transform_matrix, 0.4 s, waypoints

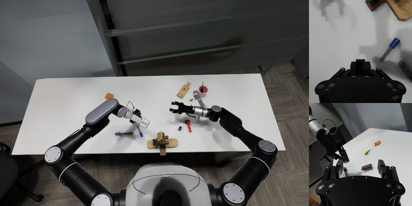R 492 -80 185, 27 96 -5, 83 -26 -49, 62. L 444 131 145, 14 -35 -92, -80 51 -32, 16. Camera 59 29 1159, 43 0 -90, -5 -100 -2
right matrix: 0.489 0.828 0.273 0.492 -0.090 -0.264 0.960 -0.080 0.867 -0.494 -0.055 0.185; gripper: 0.062
left matrix: -0.588 -0.796 0.142 0.444 -0.782 0.514 -0.353 0.131 0.208 -0.318 -0.925 0.145; gripper: 0.016

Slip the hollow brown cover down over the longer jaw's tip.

right matrix: 0.489 0.829 0.273 0.492 -0.088 -0.264 0.960 -0.080 0.868 -0.494 -0.056 0.185; gripper: 0.063
left matrix: -0.765 -0.536 0.357 0.457 -0.615 0.772 -0.158 0.128 -0.191 -0.341 -0.921 0.174; gripper: 0.000
